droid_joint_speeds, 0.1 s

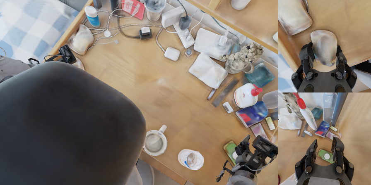R joints -122 -62 114 -123 -54 -2 30, 367 -403 132, 85 0 -52, -1 -100 0, 49. L joints 72 -7 -14 -122 27 25 -5, 236 299 13, 49 -21 -85, -41 -91 -1, 72. Camera 163 -72 1056, 14 9 -99, 54 -84 0

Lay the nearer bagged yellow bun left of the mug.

[0.00, 0.00, 0.00, 0.00, 0.00, 0.00, 0.00, 0.59, 0.00, 0.00, 0.00, 0.00, 0.00, 0.00, 0.00, 0.46]
